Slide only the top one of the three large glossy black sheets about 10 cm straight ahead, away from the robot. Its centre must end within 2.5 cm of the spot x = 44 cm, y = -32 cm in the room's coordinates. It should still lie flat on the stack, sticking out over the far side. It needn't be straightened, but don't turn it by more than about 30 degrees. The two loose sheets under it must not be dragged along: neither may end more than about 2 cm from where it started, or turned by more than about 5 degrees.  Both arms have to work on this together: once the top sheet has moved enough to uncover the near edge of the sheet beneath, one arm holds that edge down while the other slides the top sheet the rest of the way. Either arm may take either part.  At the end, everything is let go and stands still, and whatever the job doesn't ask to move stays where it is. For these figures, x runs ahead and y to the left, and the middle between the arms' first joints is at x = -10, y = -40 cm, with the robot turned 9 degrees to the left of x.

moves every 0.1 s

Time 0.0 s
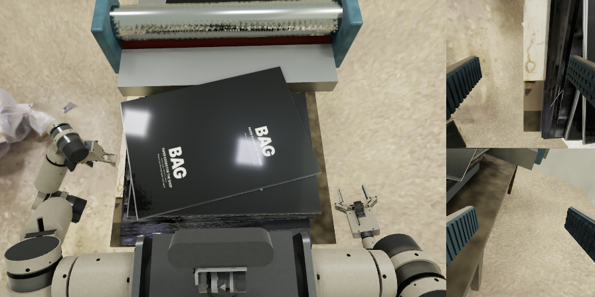C568 R609770321501538592595471511076e603729184 L385767341502600500600498500076e360730301

R497497499500500500486 L509499504502501500500
R494493498499500501486 L517498507504502499500
R488492495499500502478 L529498512507503498500e500495505
R482491493499499503486 L539498516509504498500e502494507
R478492490498499504479e505487493 L545498518511506498500
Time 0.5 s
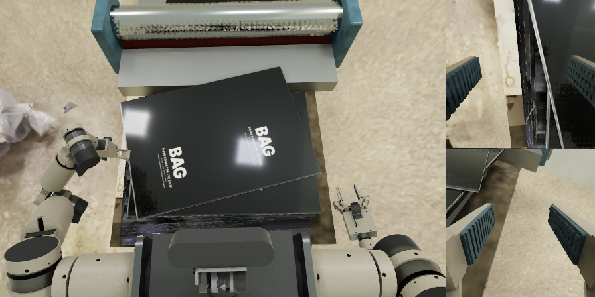C568 R602766319499540592596475512049e602725181 L400766348505599513600496494076e363729304

R474494489497499504486e502485492 L553498521513506497500
R472496488497499504479 L556499520514506496500
R472496488498499505486 L556500519514507497500
R473499488497499505479e488485494 L556501518513507497500
R473500489497499504486e488485494 L556502518514506497500
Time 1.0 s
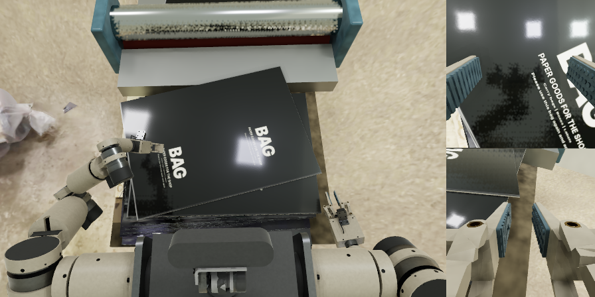C568 R587764312493544589597483516017e597717177 L431765360514591539598493480076e377734305

R472500489498500505479 L556502517514506497500
R473501488498500505486 L556503516514507496500
R473503488497500505500e479480496 L557504516514507497500e536522484
R473504488497499505500e478480498 L557504516514507497500e541524480
R473505488497499504500 L558506513514507496500
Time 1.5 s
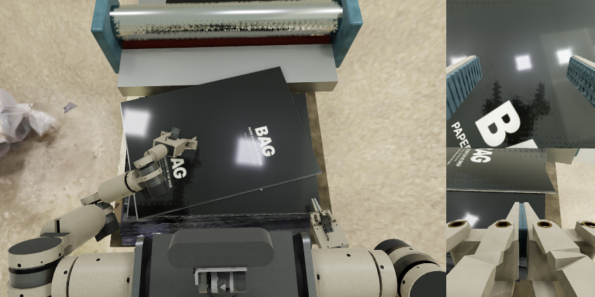C568 R572765306488547587598492518000e583706176 L463766371526575561594495466076e394742300

R474507488497500504500 L557508512514506497500
R478509490497500504500 L549508511513506497500e526515480
R482510491497500503500 L543509509511506498500e526516476
R486508493 L534512505508504498500
R491509495499500502500 L526511504507503498500
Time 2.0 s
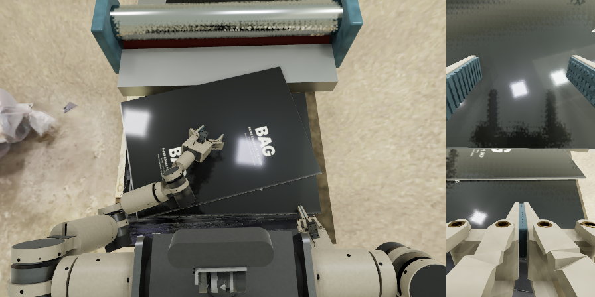C568 R561769301484550585598499519000e568695178 L487770377537558573589499455076e405748292

R493506498 L515509502504502500500e515508483
R497504499 L508507501e516509481
R499502499 L504505499
hold
hold
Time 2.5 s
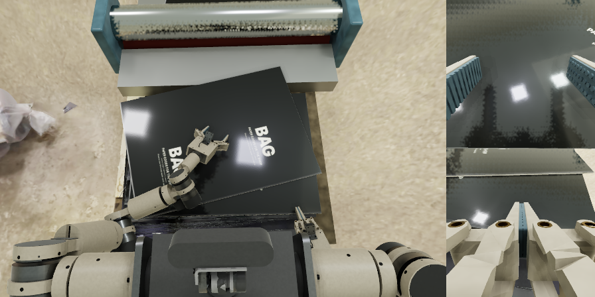C568 R560771300483550585598500519000e568696179 L491772377538556574589500454076e410750287

hold
hold
hold
R500501501
R500502502 L500501500
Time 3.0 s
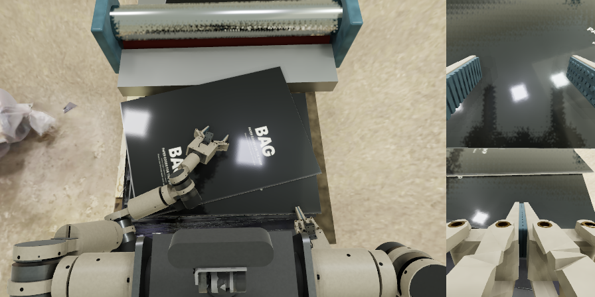C568 R560771300484550585598500519000e568696179 L491772377538556573589500454076e410750286

R499501502 L500502500e507505488
R499501501 L500502500e509506486
R500502501 L500503499
L500501500
R500501501 L500501500
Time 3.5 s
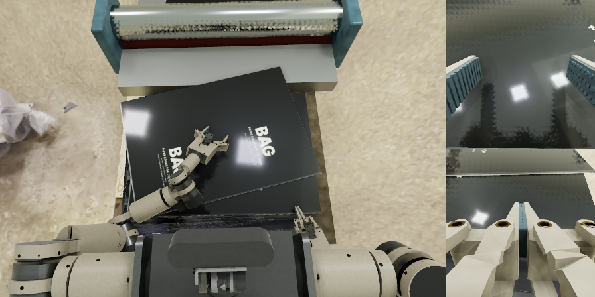C568 R560772301484550585598500519000e568698179 L491773377538556573589500454076e412751283

R500501502 L500502500e504503493
R500501502 Le505503492
R499502502 L500502500
R499502502
R500501501 L500502500
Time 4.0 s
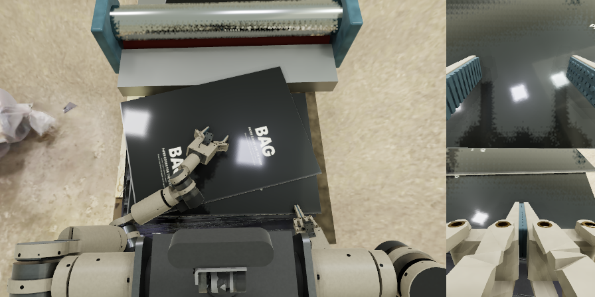C568 R560772302484550585598500519000e569699179 L491773377538556573589500454076e414752282

R500502500 L500502500
R500502500 L500502500
R500502500 L500502500
R500502500 L500502500
R501502500 L500502500
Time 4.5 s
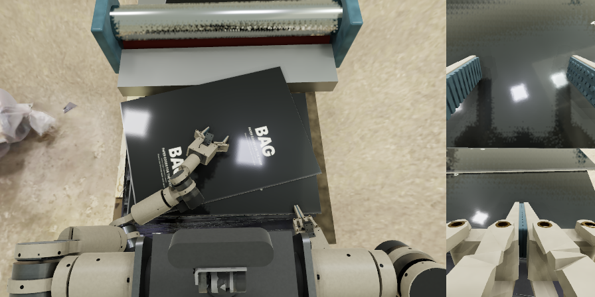C568 R560773302484550585598500519000e569700179 L491774377538556573589500454076e414752281

L500502500e502502494
R500502500 L500502500e502502494
R500502500 L500502500
R500500500 L500500500
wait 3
L500501500
L500502500
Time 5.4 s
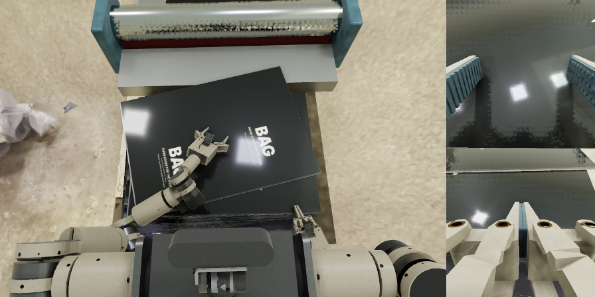C568 R560774302483550585598500519000e569701179 L491775377538556574589500454076e414753280

L500502500
hold
L500500500
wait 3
R500501500
R500502500 L500501500
hold
hold
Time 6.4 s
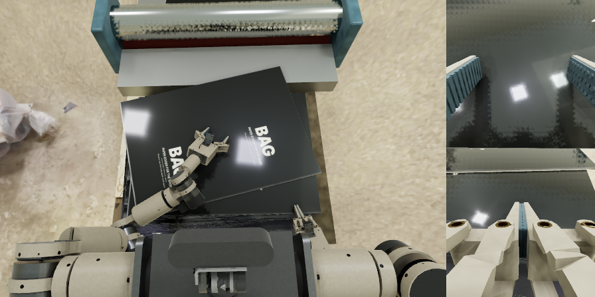C568 R560774302483549585598500519000e569701179 L491775377538556574589500454076e414753280

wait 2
L501500501
L502501502
L503501504
L504500506
L506500507
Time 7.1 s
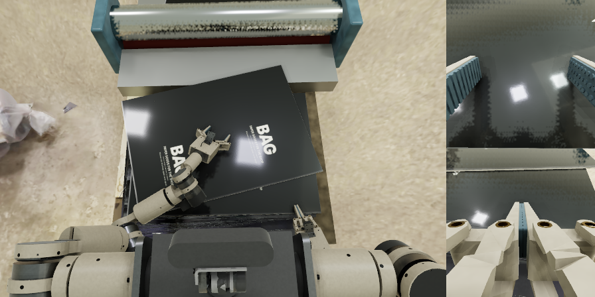C568 R560774302483549585598500519000e569701179 L493775380538556574589500454077e416751282

L507500508
L507500509
L508500509
L508500509
L508500510e501491513
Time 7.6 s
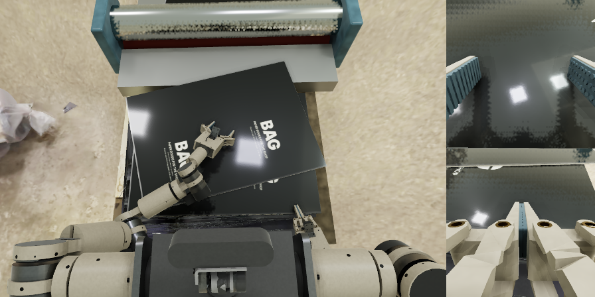C568 R560774302483549585598500519000e569701179 L497775385538556574589500454077e419747285

L506500507e499492512
L503499506
L502500503
hold
hold
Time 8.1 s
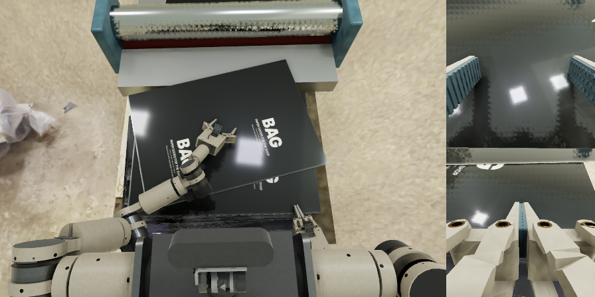C568 R560774302483549585598500519000e569701179 L498775386538556574589500454077e419745288

hold
R500498500 L500497500
R500496500501500500500 L500493500
R503489498504500500530 L497485495
R506484497505500501530 L494478489
R511483495505500501540 L490474480
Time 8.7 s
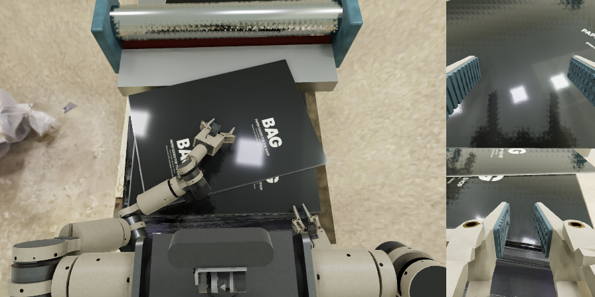C568 R562768302483544588598500519029e568697179 L496768383537557574589501454077e419746288

R515481492505500501536 L487473473
R516485491504500500540 L487479472
R516489492503500500526e497488499 L486483472
R512493494501500500512e495493501 L490490479
R509498496 L494495486
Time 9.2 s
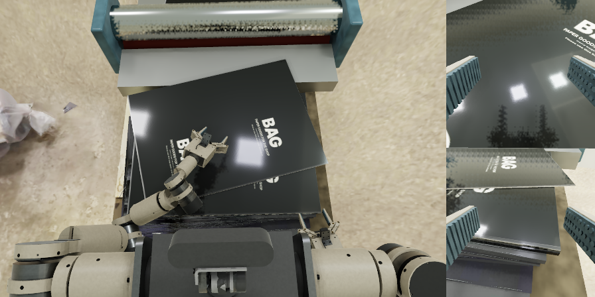C568 R569762298483539590598500519075e569691177 L489758369538557573589500454077e416751282

R504498498 L497498493
hold
hold
hold
hold
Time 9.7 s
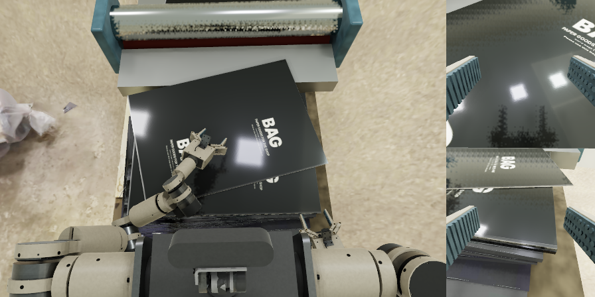C568 R570761297483539590598500519075e570690177 L489758368538556573589500454077e416751282

hold
hold
hold
hold
hold
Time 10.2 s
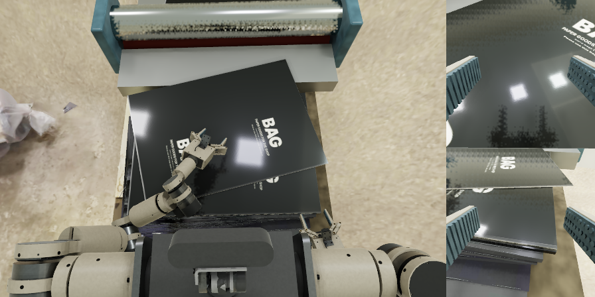C568 R570761297483539590598500519075e570690177 L489758368538556573589500454077e416751282

hold
hold
hold
hold
hold
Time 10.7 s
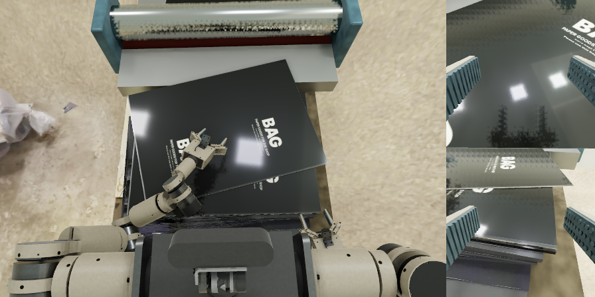C568 R570761297483539590598500519075e570690177 L489758368538556573589500454077e416751282

done
